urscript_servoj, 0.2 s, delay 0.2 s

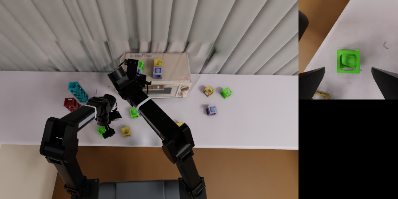R joints 37 122 111 -38 37 35, 500 10 261, 77 -16 -62, 20 98 -1, 45. L joints -18 112 67 -53 -12 42, 291 199 67, -14 22 -97, 85 53 0, 84. Camera 56 -47 960, 41 -1 -91, -1 -100 0
servoj([0.6540, 2.1289, 1.9418, -0.6582, 0.6471, 0.6176]) # right
rq_move(119) # right
servoj([-0.3128, 1.9632, 1.1683, -0.9296, -0.2055, 0.7277]) # left
rq_move(1) # left

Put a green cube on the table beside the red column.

servoj([0.6395, 1.8726, 1.5736, -0.5540, 0.5312, 0.6098]) # right
rq_move(180) # right
servoj([-0.2872, 2.0353, 1.0886, -0.7753, -0.2093, 0.7531]) # left
rq_move(123) # left
